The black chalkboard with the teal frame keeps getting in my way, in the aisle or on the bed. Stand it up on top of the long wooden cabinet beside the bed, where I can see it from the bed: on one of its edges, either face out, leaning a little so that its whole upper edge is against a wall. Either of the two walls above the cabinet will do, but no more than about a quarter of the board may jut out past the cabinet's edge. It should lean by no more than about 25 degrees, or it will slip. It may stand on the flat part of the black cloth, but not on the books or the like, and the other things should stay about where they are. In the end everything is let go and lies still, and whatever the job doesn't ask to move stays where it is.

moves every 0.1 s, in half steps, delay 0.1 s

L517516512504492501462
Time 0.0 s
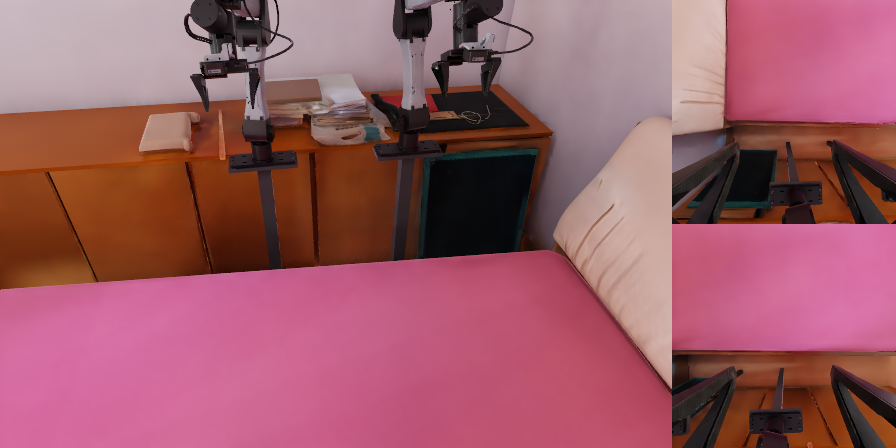C537 R437609496507588453401501488098 L573610516506588454401499485098

L535534525506486499462
L565564547512472500480
L584576565515462496500
L593582575515458494500
L595584577515458492500
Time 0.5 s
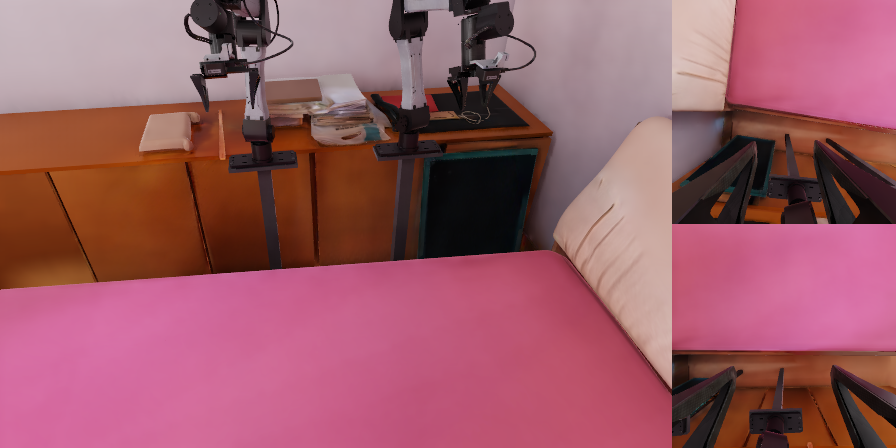C537 R437609496507588453401501488098 L585625526512593466406499465061

L595586577513460490500
L595586579513460490500
L592586582514460488500
L592584584514460488500
L587584590514462486500
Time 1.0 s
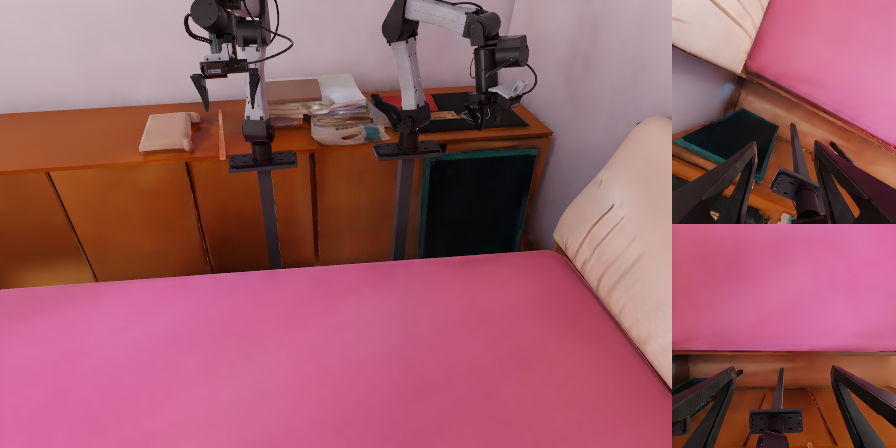C537 R437609496507588453401501488098 L602646544520597483422505438061

L587584592514462486500
L582588597516462486500
L582590599516460488500
L577590605516460488500
L575588608516460486500
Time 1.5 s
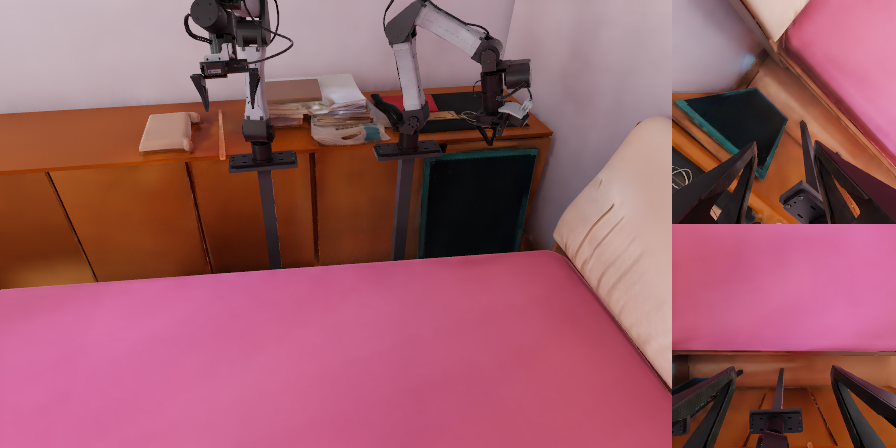C537 R437609496507588453401501488098 L616666565525597500444515418061

L570586614518460484500
L566584617518460484500
L561582623518460482500
L558580626518460482500
L552578630521460480500
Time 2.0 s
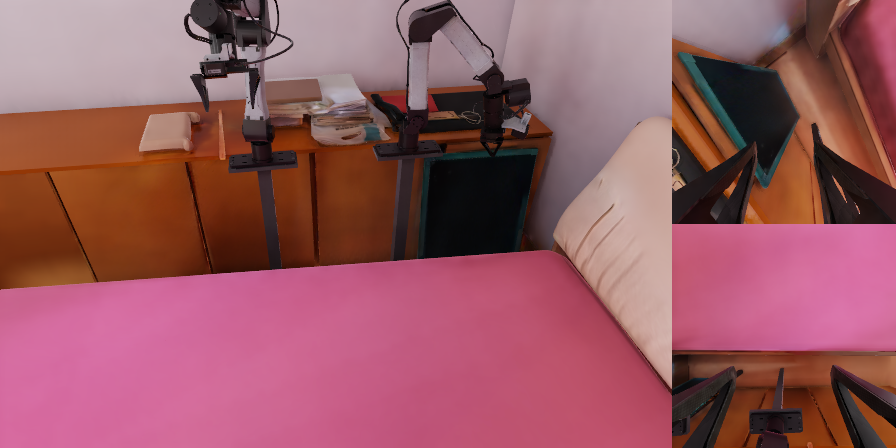C537 R437609496507588453401501488098 L624686589525595518471525407061

L549576633521460479500
L540566626521462479500
L535558617519466478500
L532544599519472480500
L527538588516476482500
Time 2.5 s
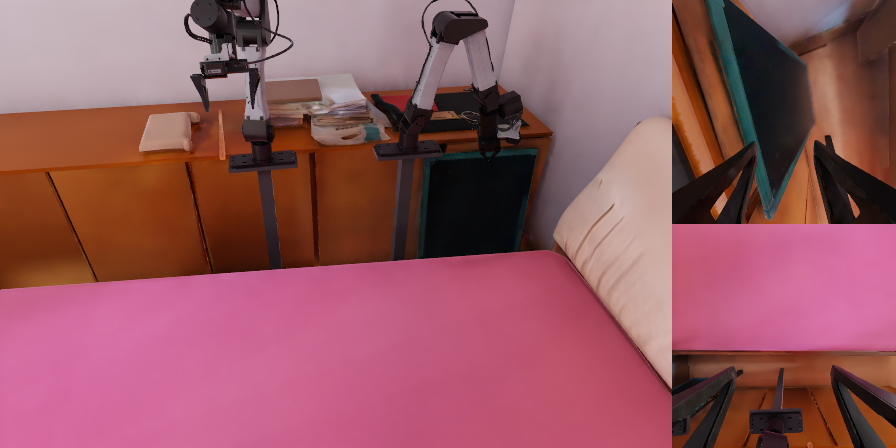C537 R437609496507588453401501488098 L629702612525591533498535406061

L519526569514482486500
L515520556511486489500
L514508536509492491500
L509502521507496495500
L506498513506498499500
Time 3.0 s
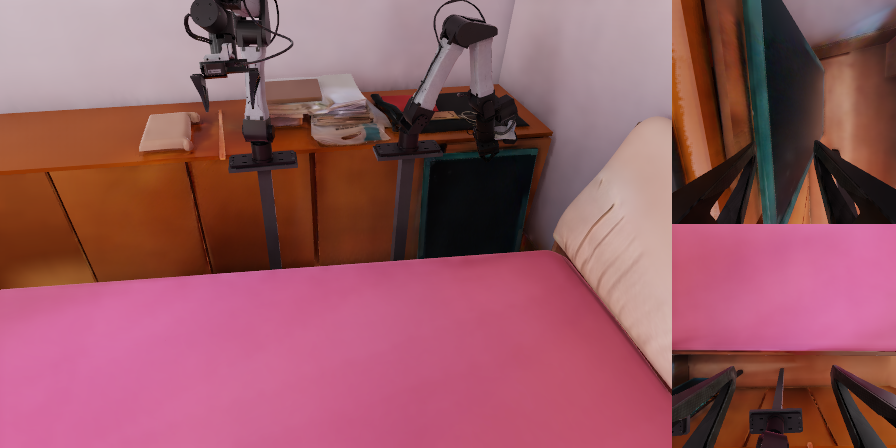C537 R437609496507588453401501488098 L631707621528587540509539408061

L503500510
L499502508
L499502508
L501500506
L503500504
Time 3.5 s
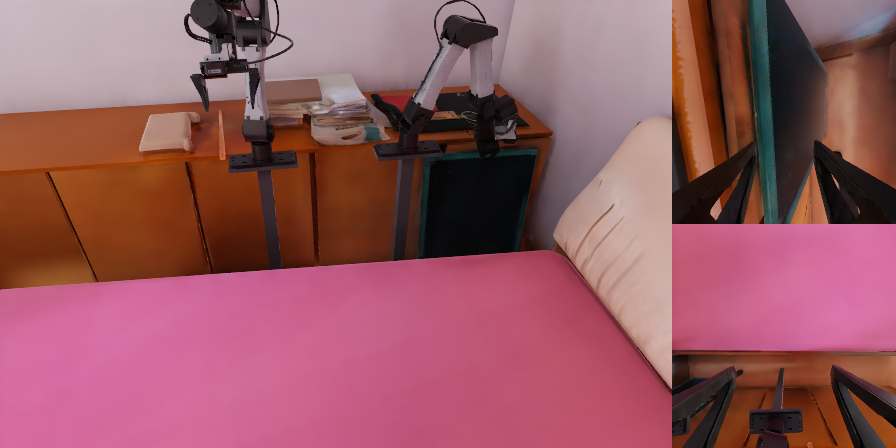C537 R437609496507588453401501488098 L631707621528587541509540409061

L503498504
hold
hold
hold
L502510502
L503520504
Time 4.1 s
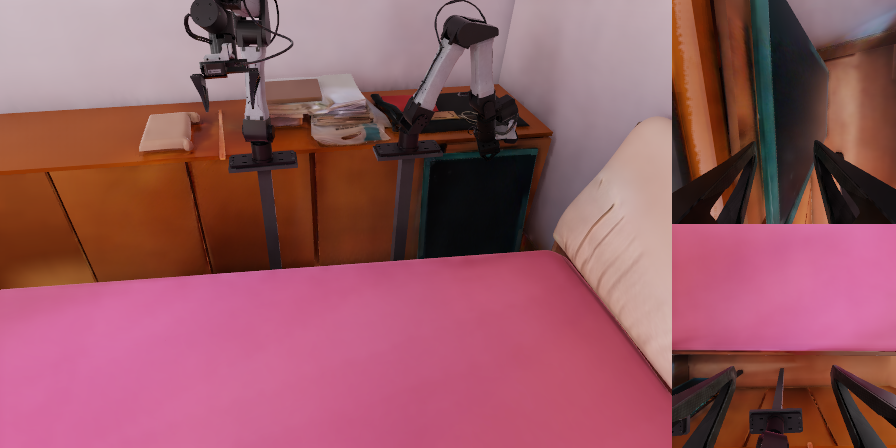C537 R437609496507588453401501488098 L631707622528586542509541409061

L503524504
L504520502
L508512501
L510508501501500494500
L508508501
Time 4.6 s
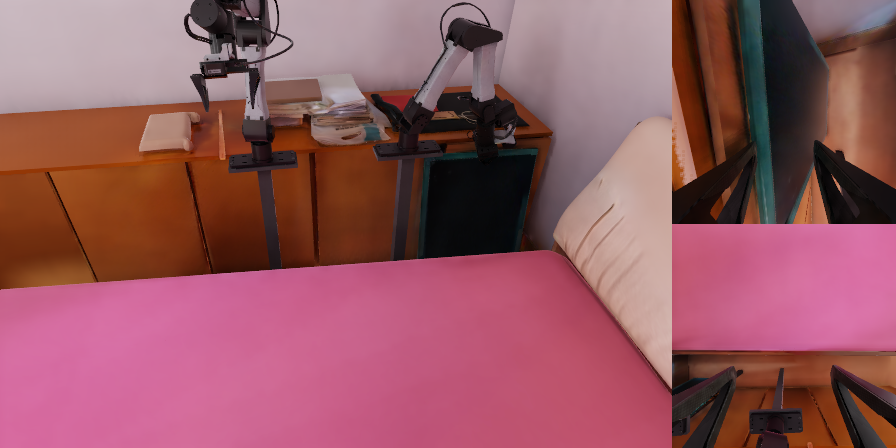C537 R437609496507588453401501488098 L631711622526587542509541409061

L508508501
L506510501
L504510501
L504512501
L504514501
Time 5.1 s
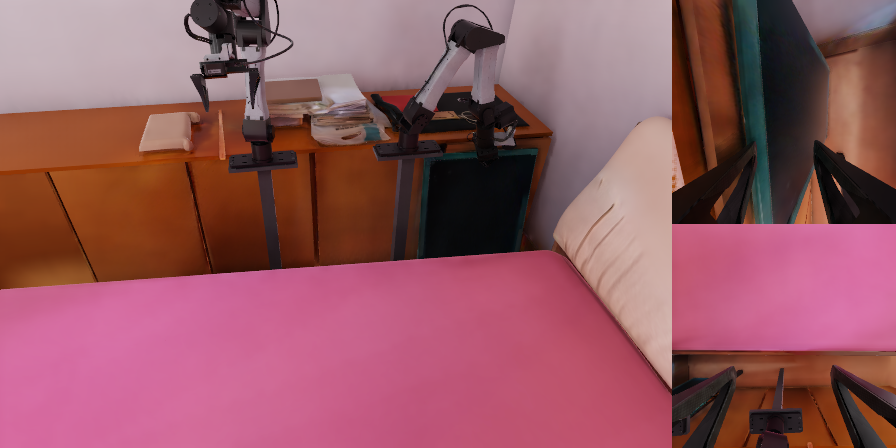C537 R437609496507588453401501488098 L631713623527586542509542410061

L502520498
L498526498
L495526493
L489524491492500503500
L487524488489500505500
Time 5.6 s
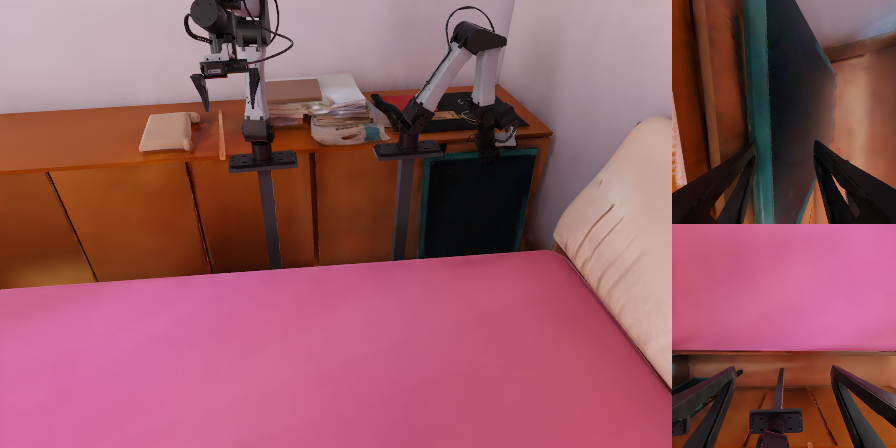C537 R437609496507588453401501488098 L633713625529584546511545412061

L486524486489500505500
L486524486489500505500
L484524486489502505500
L484524486489502505500
L484524484489502505500
L484526482489502505500
L484528480489502505500
L485526472489502505500
L485524464487502506500
L486522450487500506500
